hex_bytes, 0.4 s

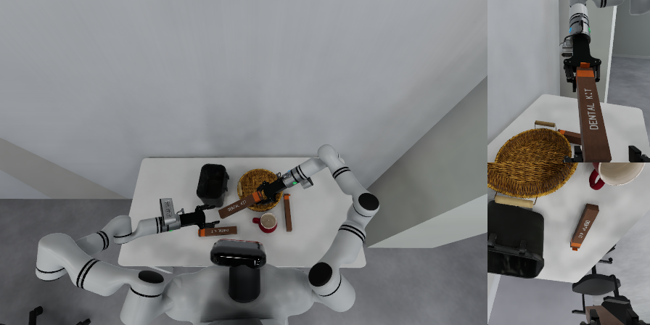R 39 949 362, -76 59 -26, 32 0 -95, 34. L -140 957 296, 86 41 30, 32 1 -95, 58. Camera 1269, -2 87 49, 100 2 0

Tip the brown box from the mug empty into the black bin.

84D7558B57B28FA7A6A2071B7B38B185C91D7CC14D
